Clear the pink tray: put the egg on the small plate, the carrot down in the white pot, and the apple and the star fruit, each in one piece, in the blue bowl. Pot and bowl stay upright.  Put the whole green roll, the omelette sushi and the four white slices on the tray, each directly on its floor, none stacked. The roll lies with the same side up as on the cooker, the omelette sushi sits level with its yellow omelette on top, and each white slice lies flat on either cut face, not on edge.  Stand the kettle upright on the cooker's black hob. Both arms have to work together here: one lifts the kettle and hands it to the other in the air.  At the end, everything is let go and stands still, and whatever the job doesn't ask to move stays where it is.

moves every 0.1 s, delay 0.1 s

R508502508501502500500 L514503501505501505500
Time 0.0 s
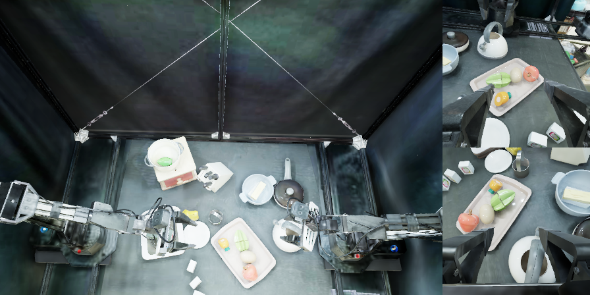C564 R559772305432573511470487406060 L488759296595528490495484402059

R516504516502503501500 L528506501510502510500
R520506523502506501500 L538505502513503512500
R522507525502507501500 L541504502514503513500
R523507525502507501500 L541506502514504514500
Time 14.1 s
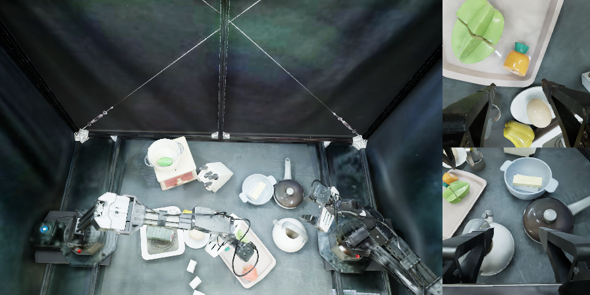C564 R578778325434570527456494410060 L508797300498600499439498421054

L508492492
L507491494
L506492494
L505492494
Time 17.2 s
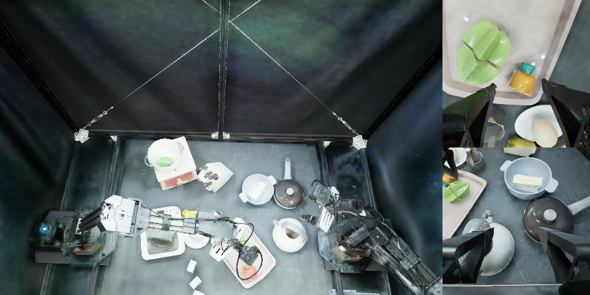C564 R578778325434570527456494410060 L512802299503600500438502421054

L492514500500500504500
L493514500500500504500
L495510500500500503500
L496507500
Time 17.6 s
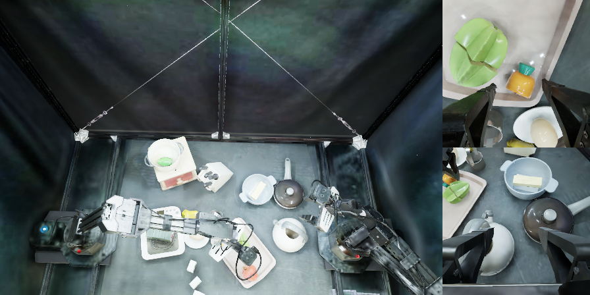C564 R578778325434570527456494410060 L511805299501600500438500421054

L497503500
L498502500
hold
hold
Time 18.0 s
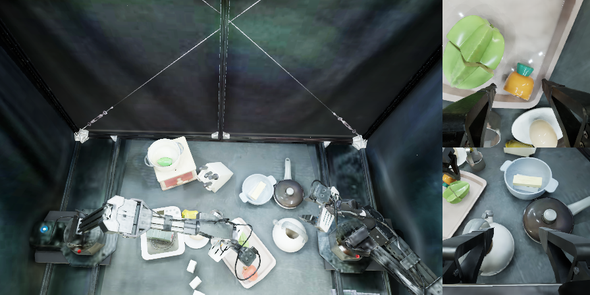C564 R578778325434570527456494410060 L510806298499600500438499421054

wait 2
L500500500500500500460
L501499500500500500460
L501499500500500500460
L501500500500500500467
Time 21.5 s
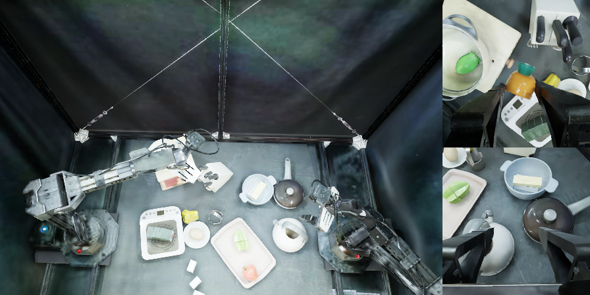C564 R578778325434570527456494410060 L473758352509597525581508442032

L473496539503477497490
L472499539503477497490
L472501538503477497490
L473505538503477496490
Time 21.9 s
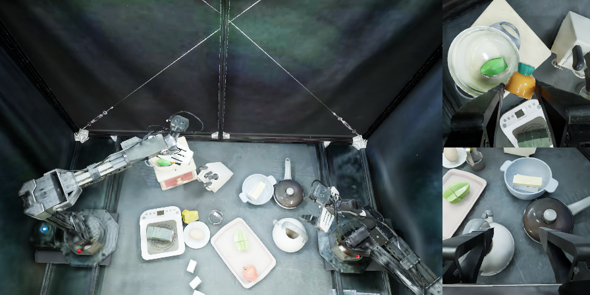C564 R578778325434570527456494410060 L464757366505596529595504470032

L473509536503477496490
L477519531503478497490
L481526525503479497490
L487523515502486499490
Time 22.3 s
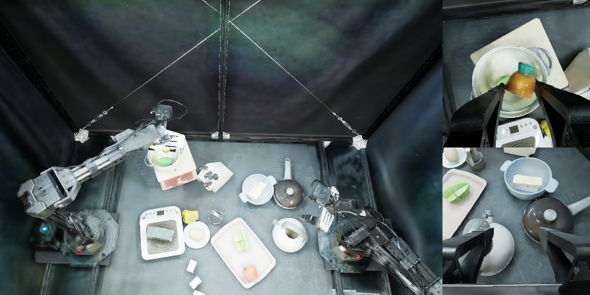C564 R578778325434570527456494410060 L458760375502595533600499495032

L492514508501494501490
L495507505
L495505504
L496505504
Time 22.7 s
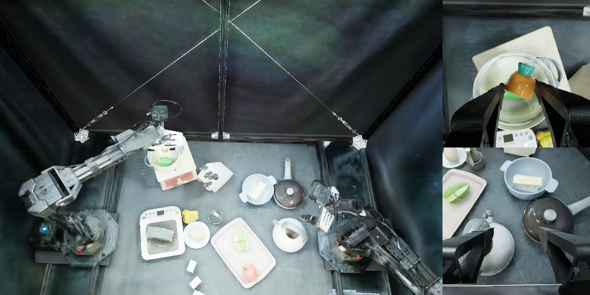C564 R578778325434570527456494410060 L457764377501594534600498502032

L496505504
L496504504
L497511502
L498518501
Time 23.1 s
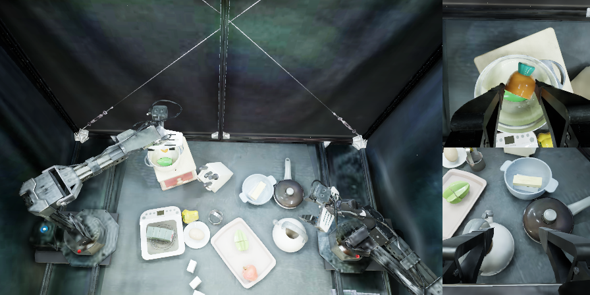C564 R578778325434570527456494410060 L456765378500594534600499503032

L499520500
L499517500
L499514500
L500511500
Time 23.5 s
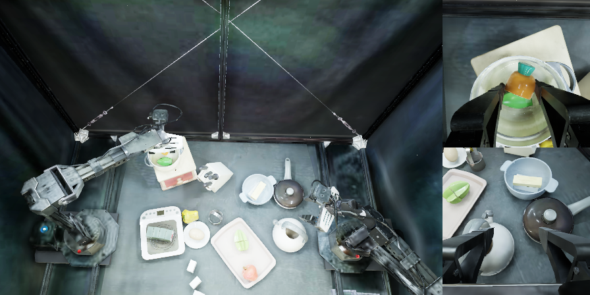C564 R578778325434570527456494410060 L455772378499594534600499503032

L500510500
L500509501
L500509500
L499509500
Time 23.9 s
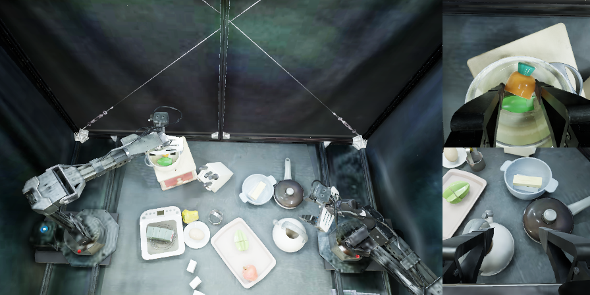C564 R578778325434570527456494410060 L455775378499594534600499503032

L499506500
L499503500
hold
hold
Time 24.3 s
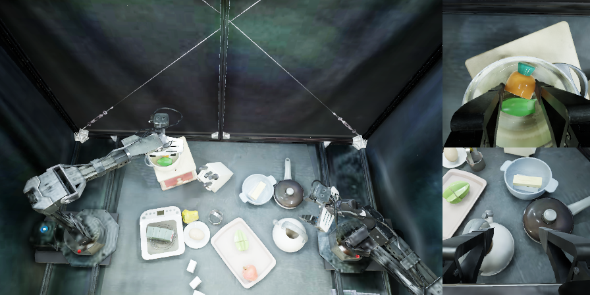C564 R578778325434570527456494410060 L455777378499594534600499503032

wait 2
L500501500500500500515
L500500500500500500515
L501500500500500500513
hold
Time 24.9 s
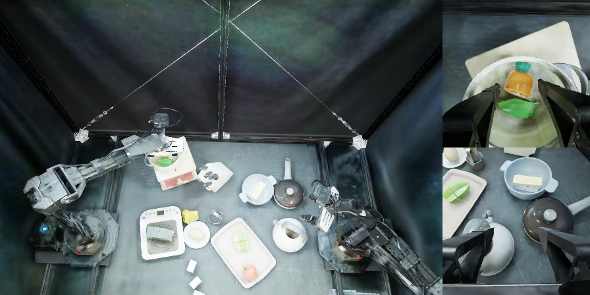C564 R578778325434570527456494410060 L455777378499594534600499503045

hold
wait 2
L500483501
L500467500
L509448498501503499500
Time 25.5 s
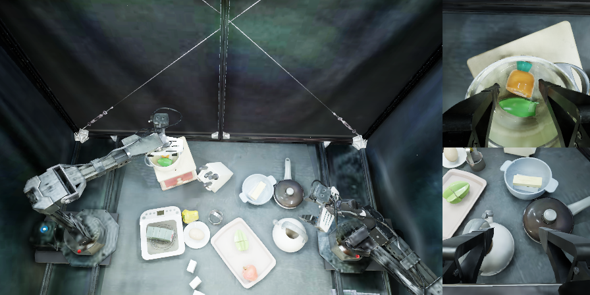C564 R578778325434570527456494410060 L455776378498594533600501504046

L516435497502507498500
L527445492502509497500
L535459487502510497500
L541474485501510498500
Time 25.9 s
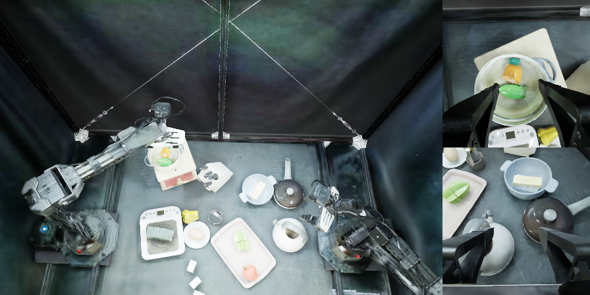C564 R578778325434570527456494410060 L459759377500594534600501499046

L543483485501510499500
L544488485501510499500
L544491484501510498500
L544493484501510498500
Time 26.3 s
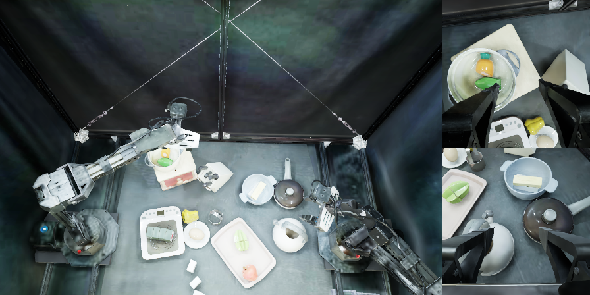C564 R578778325434570527456494410060 L474754372504594534599500487046

L544495484501510499500
L544497484501510499500
L544498484501510498500
L543499484502510498500
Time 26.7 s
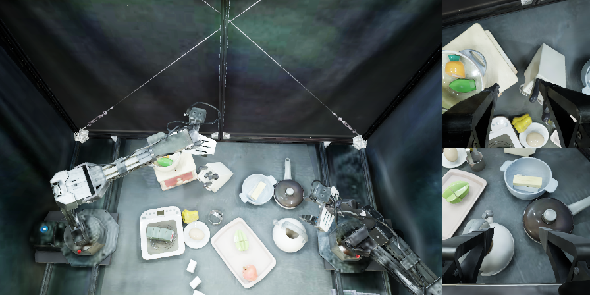C564 R578778325434570527456494410060 L487754369507594534598500479046

L543501483502510498500
L543502483502511498500
L542503484501511498500
L542505484501510498500
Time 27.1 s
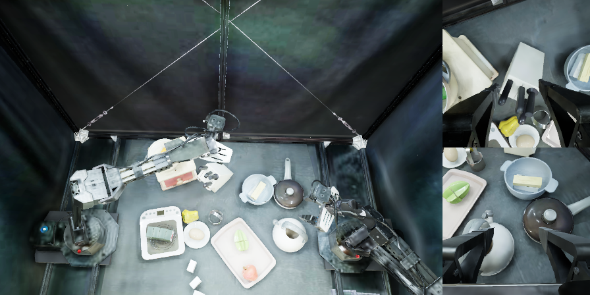C564 R578778325434570527456494410060 L501757364511593534595500469046

L541505483501510498500
L541506483501510498500
L541507482501510497500
L540509483501510497500
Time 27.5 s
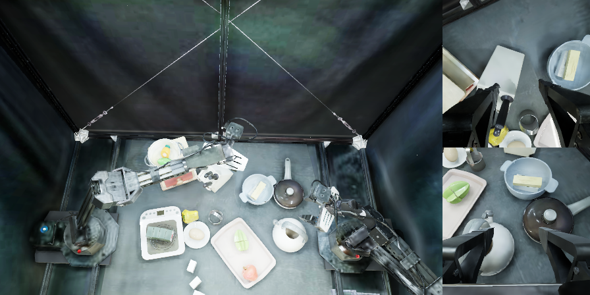C564 R578778325434570527456494410060 L514762361514593533592500460046

L539510483502510497500
L537512483501510497500
L536513483501510497500
L535514484501510497500
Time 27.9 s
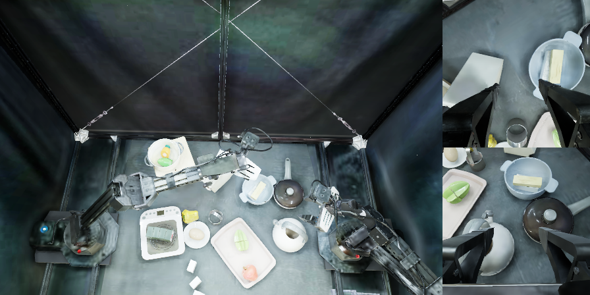C564 R578778325434570527456494410060 L526770357518593532587500451046

L534515484501510497500
L531518484501510497500
L529519485501510497500
L524512487501509497500
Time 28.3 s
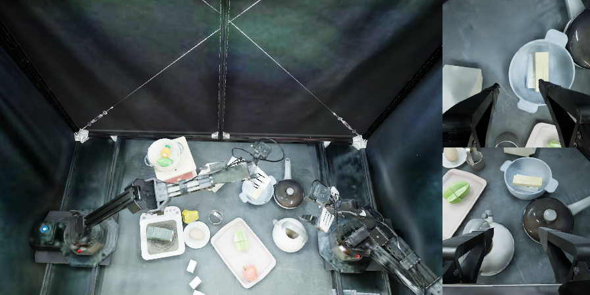C564 R578778325434570527456494410060 L536781354521593531582501442046

L519509490501507496500
L515506490501506496500
L512506491501506496500
L509508491501505498500
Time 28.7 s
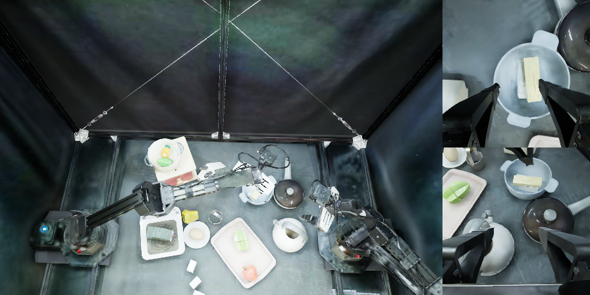C564 R578778325434570527456494410060 L541788353524592530578500438046

L508504491501504498500
L508501490501504498500
L507500492501504499500
L506500492500504499500
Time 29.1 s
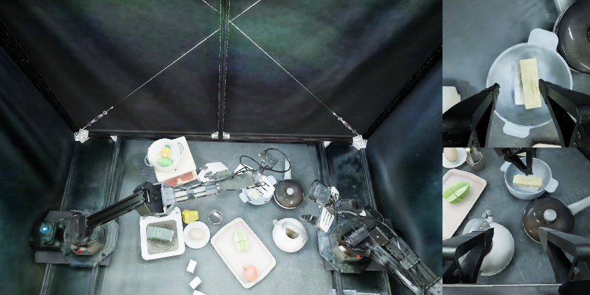C564 R578778325434570527456494410060 L542793352525592530576500436046

L507496492500504498500
L509494492501503497500
L507493492501503497500
L507490493501503497500
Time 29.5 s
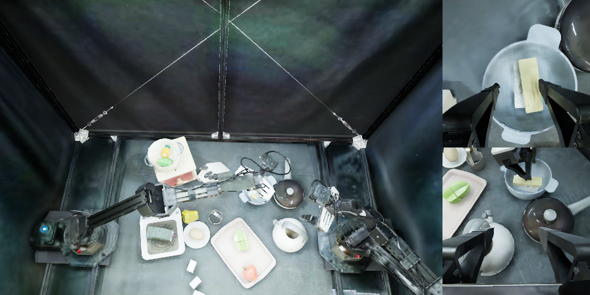C564 R578778325434570527456494410060 L543796352524592529575501434046

L506487493501502497500
L506486493501502497500
L506486493500502497500
L506486493500502497500
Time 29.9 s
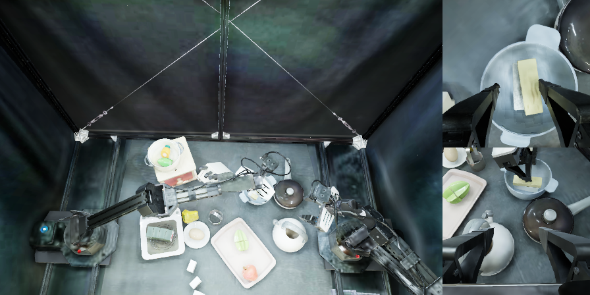C564 R578778325434570527456494410060 L543797352525592529575501434046

L505487494500502497500
L504487496
L503487498
L500491500
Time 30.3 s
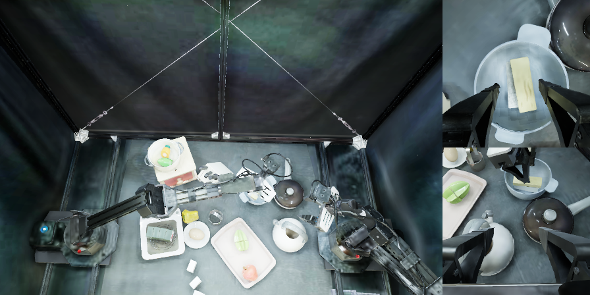C564 R578778325434570527456494410060 L544795350527592529574499433046

L499496501
hold
L499501501
hold
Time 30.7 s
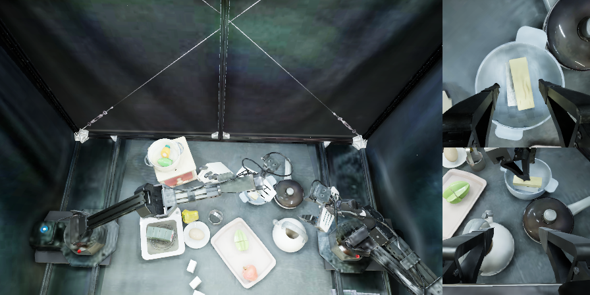C564 R578778325434570527456494410060 L544794350528592529574499432046

hold
hold
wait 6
L498509499501500501505
L497516498501500501505
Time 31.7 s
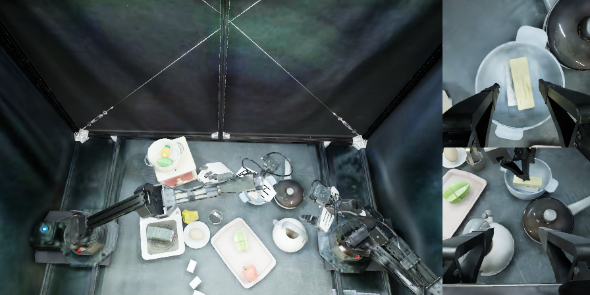C564 R578778325434570527456494410060 L544794350528592529573499432048

L497519497
L498515496
L498513495
L499508496
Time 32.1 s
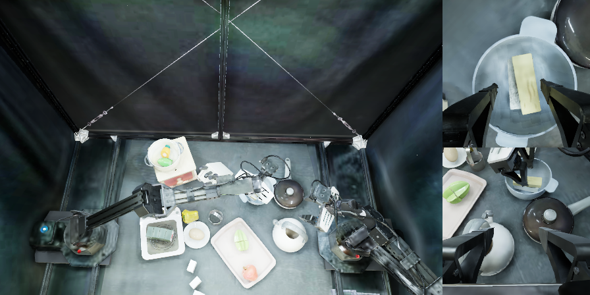C564 R578778325434570527456494410060 L543800350527592529573500432051

L501508498
L502507499
L502510499
L502513499
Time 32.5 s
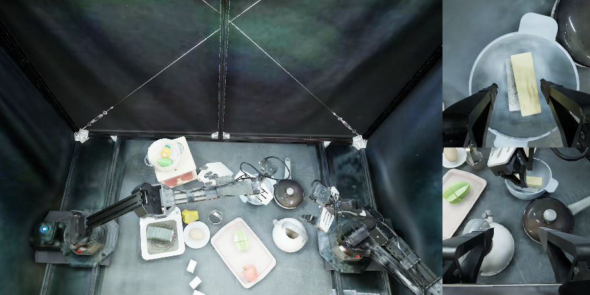C564 R578778325434570527456494410060 L543801349528591530573500432051

L501515499
L500514499
L500514498
L499515498
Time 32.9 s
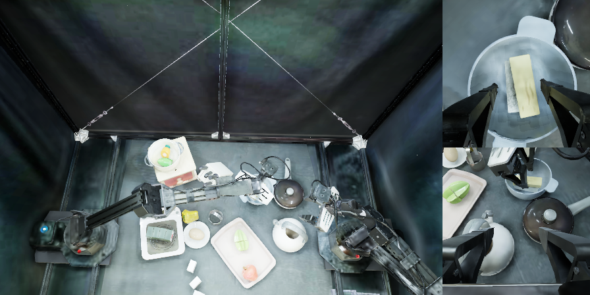C564 R578778325434570527456494410060 L544801349529591530573499432051

L499515498
L500510499
L500505499
L501501499
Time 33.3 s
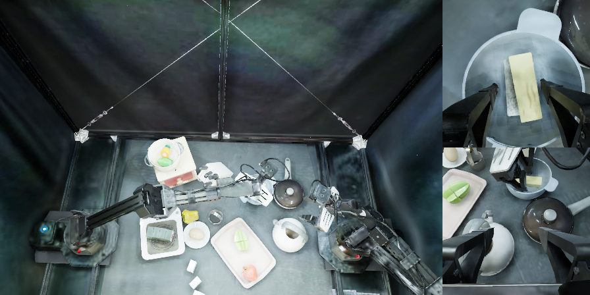C564 R578778325434570527456494410060 L543804349527592530573500432051

hold
hold
hold
hold
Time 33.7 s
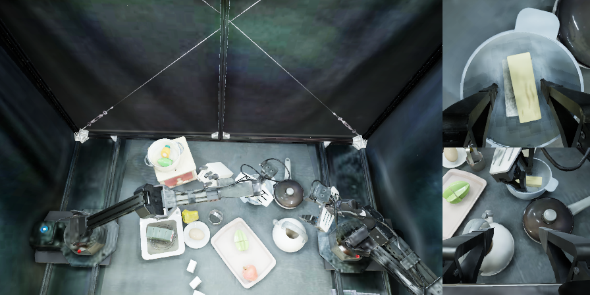C564 R578778325434570527456494410060 L544804349527592530573500432051

L500500500500500500460
L500500500500500500460
L500500500500500500463
L500500500500500500466
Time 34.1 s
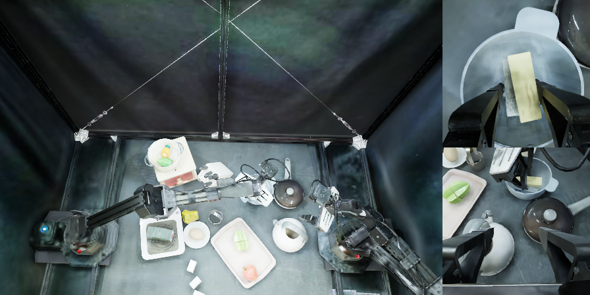C564 R578778325434570527456494410060 L543804349527592530574500432035

L500500500500500500466
L500500500500500500466
L500484500
L500468500
L501454498500503499490
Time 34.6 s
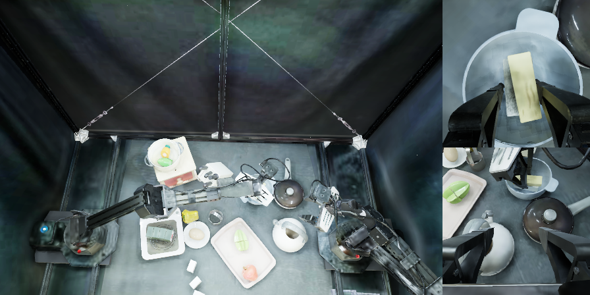C564 R578778325434570527456494410060 L543802349526592530574501433035

L501446496500506499490
L502451487500513498490
L502460478500519497490
L502472471500522497490
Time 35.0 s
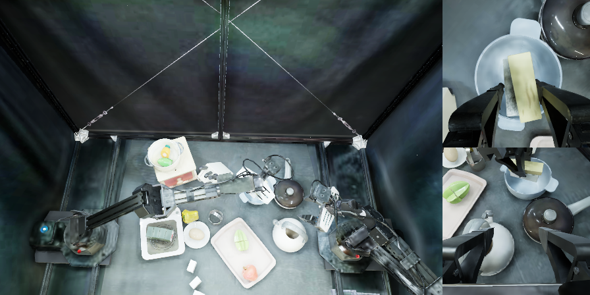C564 R578778325434570527456494410060 L543791347528592527567501426035

L501481468500523498490
L500486468499523498490
L499487468499522498490
L499488469499522498490
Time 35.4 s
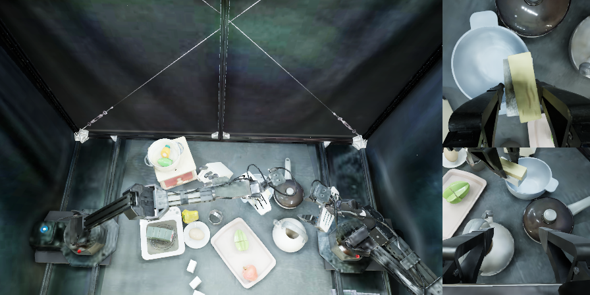C564 R578778325434570527456494410060 L543788336534592517543501410035

L499489469500522498490
L499490468500522498490
L499490468499522498490
L499491468499522498490
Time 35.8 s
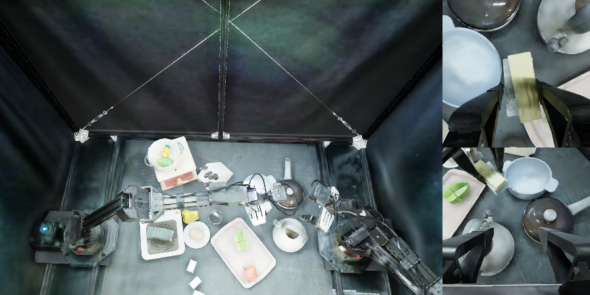C564 R578778325434570527456494410060 L543788325537592507517501401035

L499492468499522498490
L499493469499522498490
L499493467498522498490
L498494468498522498490
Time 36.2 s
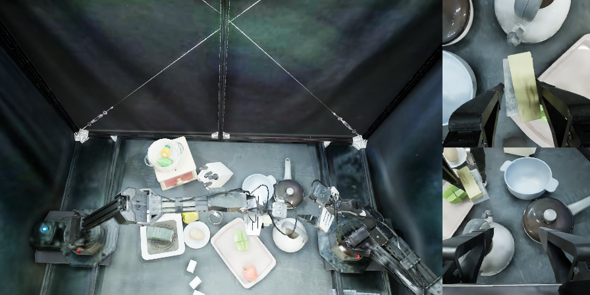C564 R578778325434570527456494410060 L543788315538593496489501401035

L498494468498522498490
L498495468499522499490
L498497467499522499490
L499499467498522499490
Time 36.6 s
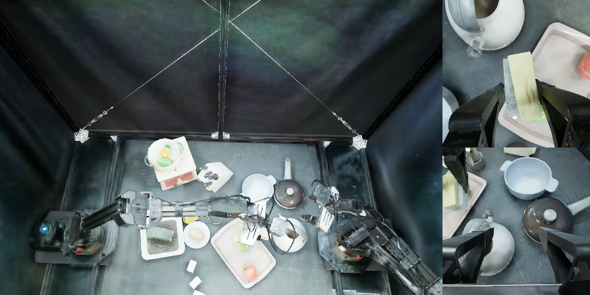C564 R578778325434570527456494410060 L542789304536592486462500408035

L500503468498522499490
L500507469498522500490
L500509469498522500490
L500513472498522500490
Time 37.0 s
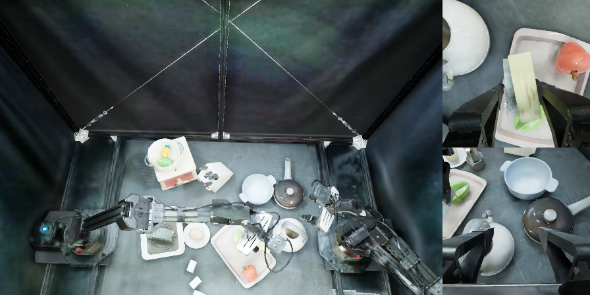C564 R578778325434570527456494410060 L542790294531592476438500422035

L500516474498522500490
L500511483498514500490
L500504491498506500490
L501499496
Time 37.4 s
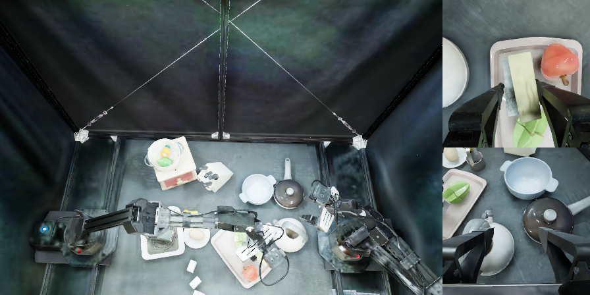C564 R578778325434570527456494410060 L542795287524592470422499437035

L501498498
L501499498
hold
hold
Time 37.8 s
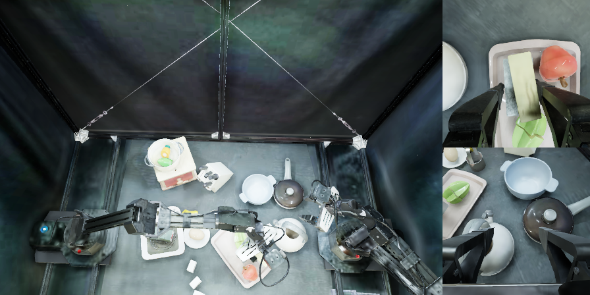C564 R578778325434570527456494410060 L542794286524592468422499438035

L501507501
L501514500
L501517500
L499518500
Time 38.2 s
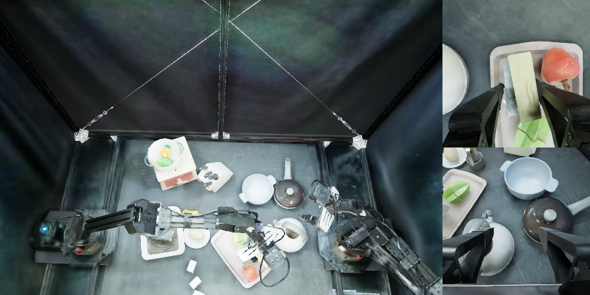C564 R578778325434570527456494410060 L543796286525591468421500438035

L498516500
L497515501
L498514501
L498514501
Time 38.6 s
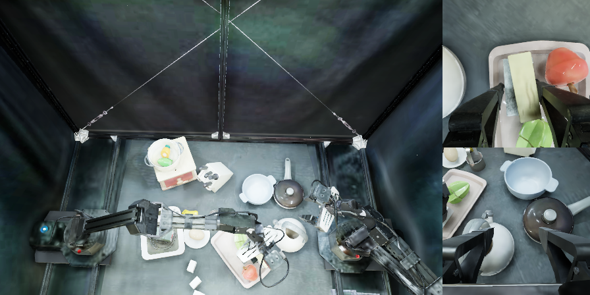C564 R578778325434570527456494410060 L543800286525591468421500438035

L498514501
L497511500
L497508501
L497506501
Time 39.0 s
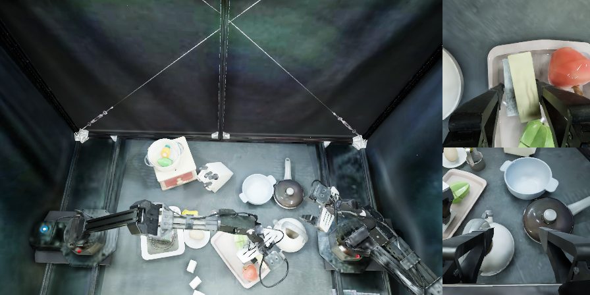C564 R578778325434570527456494410060 L543802286525591468421500438035

L497506501
L497505501
L497505500
L498503501
L499502500
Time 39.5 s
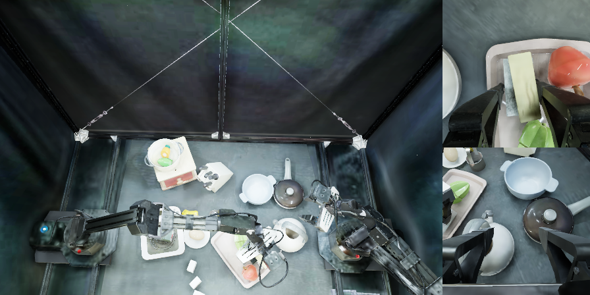C564 R578778325434570527456494410060 L543803286524591468421499438035

L499502500
hold
hold
hold
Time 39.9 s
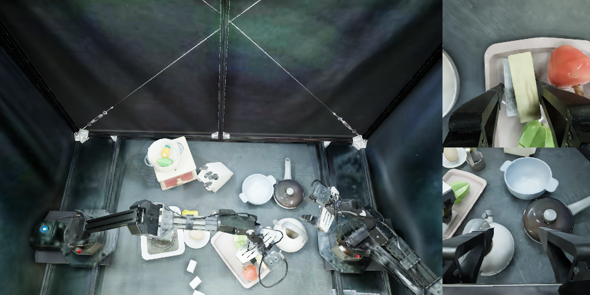C564 R578778325434570527456494410060 L543804286524592468422499438035

hold
L500499500500500500514
L500500500500500500514
L500499500500500500512
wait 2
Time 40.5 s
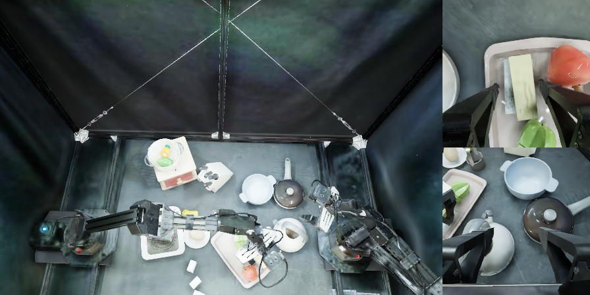C564 R578778325434570527456494410060 L543804286524592468422499438048

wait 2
L500485500
L500471501
L497460506503505500500
L494454510505510499500
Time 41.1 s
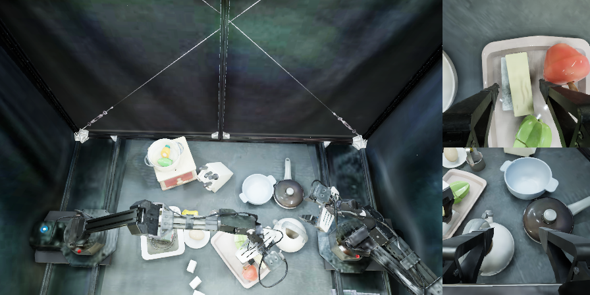C564 R578778325434570527456494410060 L541802286521592468421497439048

L487461518506514499500
L482469525507516500500
L479481529507515500500
L479490529506512501500
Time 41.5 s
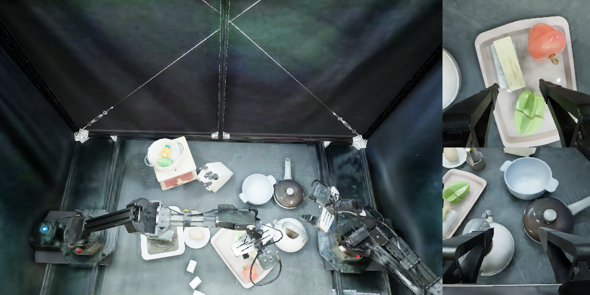C564 R578778325434570527456494410060 L536794290513595472411499455048

L483493524505510501500
L490491515503505500500
L492494512503504499500
L493496510503505499500
